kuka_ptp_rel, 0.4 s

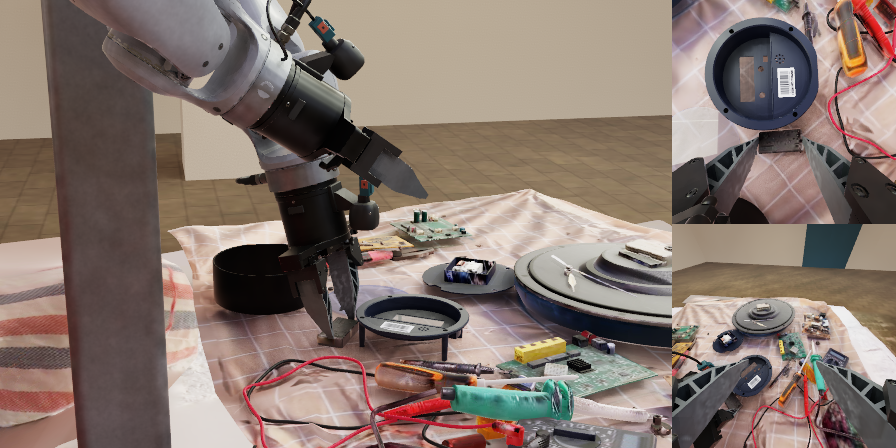R joints -121 -40 49 -106 37 -12 -33, 255 -193 208, 80 12 -59, 15 -99 0, 82. L joints 74 -86 -8 -52 -58 29 30, 221 -60 16, 21 -15 -97, -57 -82 0, 53. Camera 40 -1045 431, 17 94 -29, 98 -18 0

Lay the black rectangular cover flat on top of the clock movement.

L: PTP_REL {A1 0.46, A2 4.02, A3 -1.67, A4 -9.99, A5 -1.98, A6 4.39, A7 5.16}
L: GRIP(12.2)
